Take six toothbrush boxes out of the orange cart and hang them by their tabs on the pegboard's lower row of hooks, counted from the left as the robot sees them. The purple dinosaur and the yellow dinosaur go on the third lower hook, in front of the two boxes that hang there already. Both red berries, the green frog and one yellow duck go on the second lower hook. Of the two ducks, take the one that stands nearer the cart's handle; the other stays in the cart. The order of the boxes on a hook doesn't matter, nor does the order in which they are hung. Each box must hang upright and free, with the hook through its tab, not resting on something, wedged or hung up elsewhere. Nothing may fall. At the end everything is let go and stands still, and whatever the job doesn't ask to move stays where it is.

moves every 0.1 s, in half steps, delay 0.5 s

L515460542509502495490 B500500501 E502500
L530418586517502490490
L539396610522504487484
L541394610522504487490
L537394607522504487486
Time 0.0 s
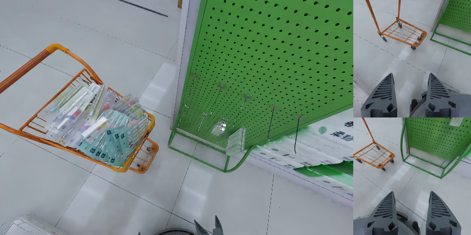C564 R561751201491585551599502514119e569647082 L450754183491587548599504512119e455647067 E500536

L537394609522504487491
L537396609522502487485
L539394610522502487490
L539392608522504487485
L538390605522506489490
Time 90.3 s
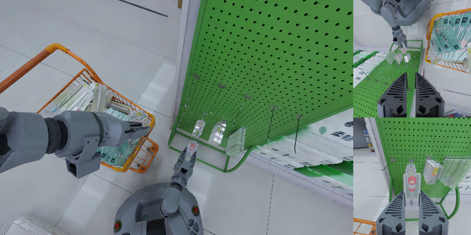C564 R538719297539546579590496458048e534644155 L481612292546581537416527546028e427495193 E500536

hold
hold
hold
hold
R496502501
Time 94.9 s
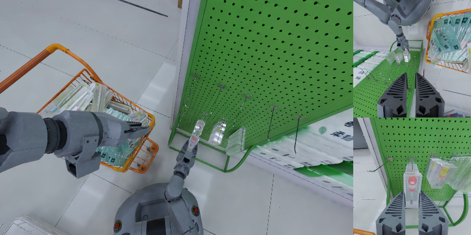C564 R542724309539546580590497457048e532645168 L481612292546581537416527546028e425496193 E500536

R511510520507496497490
R511506522513498494490
R509504524515498492490
R506504525515498492490
R503504519513500492490
R500502514511500494490
R497500508505500497520
R495500503500500498520
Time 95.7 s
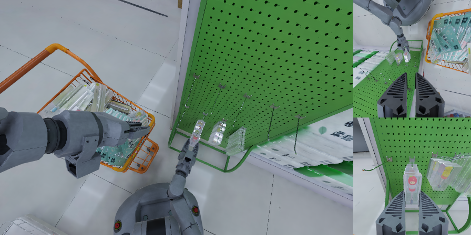C564 R544726313539540583591497459048e532646173 L481612292546581537416527546028e425496193 E500536

R494500499500498500517
R492500499
R494502497
R494504497
R494502497
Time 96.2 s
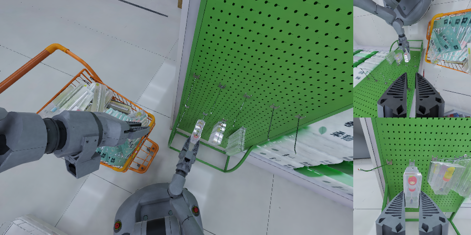C564 R546727317540531586591497459056e530644184 L481612292546581537416527546028e425496193 E500536

R494500497
R495498493
R484492469494500501500
R476488446490500502500
R474482429490500502505
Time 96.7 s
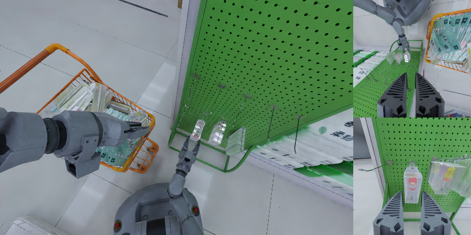C564 R546727317540531586591497459065e530644183 L481612292546581537416527546028e425496193 E500536

R475478423490500502505
R473466425494500501500
R475458427
R487476453
R499496482
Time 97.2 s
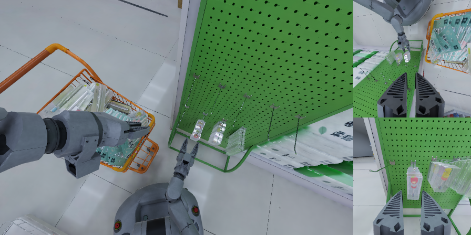C564 R542724311539535585591497459066e531645172 L481612292546581537416527546028e425496193 E500536

R503500496
hold
hold
hold
hold
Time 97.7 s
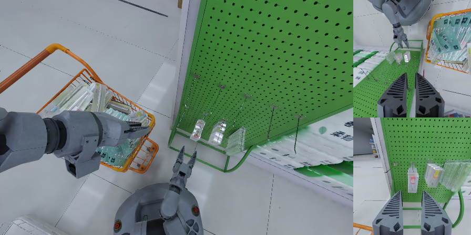C564 R536717296538538584591497460069e533643155 L481612292546581537416527546028e425496193 E500536

hold
hold
hold
hold
hold
hold
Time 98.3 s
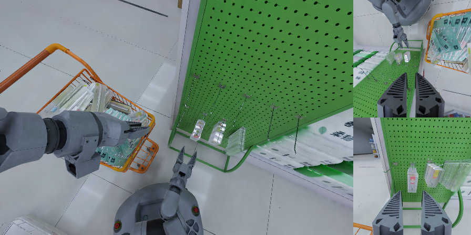C564 R536717296539538584591497460069e533643155 L481612292546581537416527546028e425496193 E500536

hold
hold
hold
hold
hold
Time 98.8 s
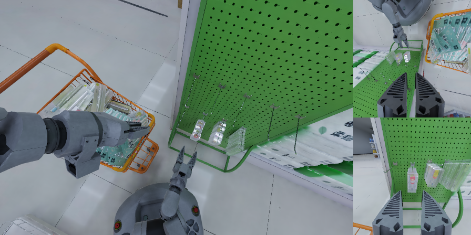C564 R536717296539538584591496460069e533643155 L481612292546581537416527546028e425496193 E500536

done
